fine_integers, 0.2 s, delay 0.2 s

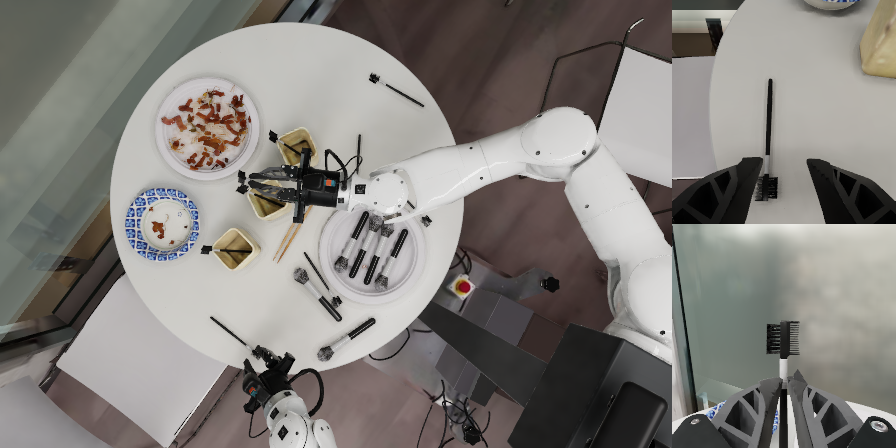R 662 -69 268, 92 39 1, 39 -92 -2, 3. L 506 276 93, 64 -9 -76, -14 -99 0, 29. Camera 457 -30 1112, 3 -5 -100, -87 -49 0
66214,-6905,26835,-19909,-3791,-19991,263,50551,27617,9305,28997,-2056,10586,2899

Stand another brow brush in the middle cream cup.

66134,-6452,26310,-19738,-3811,-19939,0,50276,28772,8321,29104,-2078,10269,2996
